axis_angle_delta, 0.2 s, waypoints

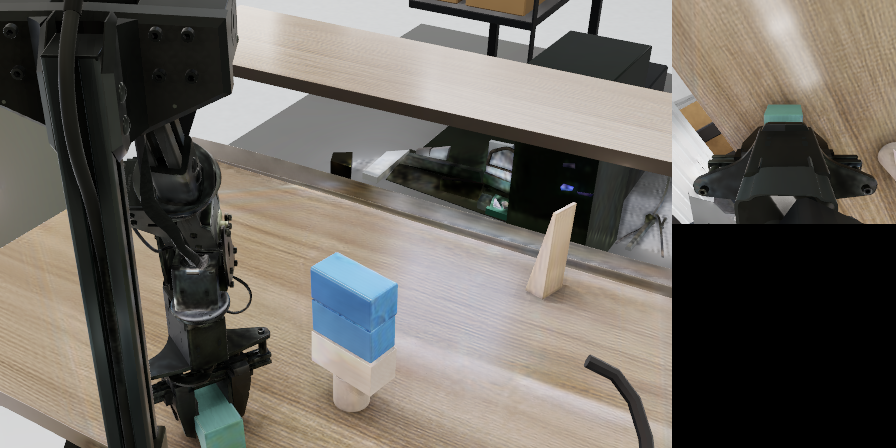R 168 99 21, 0 0 -100, 87 -49 0, 24. Camera -229 -254 502, 73 44 -52, 52 -85 0

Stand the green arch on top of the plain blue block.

position: 0.0 0.0 3.0; rotation: 0.21 0.42 -0.88 0.7; gripper: 1.9
